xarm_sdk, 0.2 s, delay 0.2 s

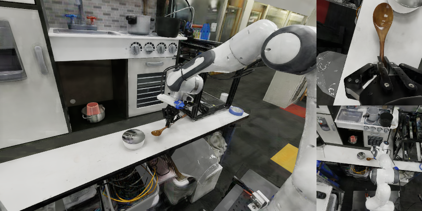R 590 3 66, -4 27 -96, 99 16 0, 10. Camera 91 537 585, 66 -58 -48, -63 -77 8
arm.set_servo_cartesian([590.2, 3.2, 65.7, 180.0, -15.7, 99.3])
arm.set_gripper_position(99)

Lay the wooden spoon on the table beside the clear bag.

arm.set_servo_cartesian([583.7, -4.4, 16.6, 180.0, -15.4, 99.1])
arm.set_gripper_position(0)
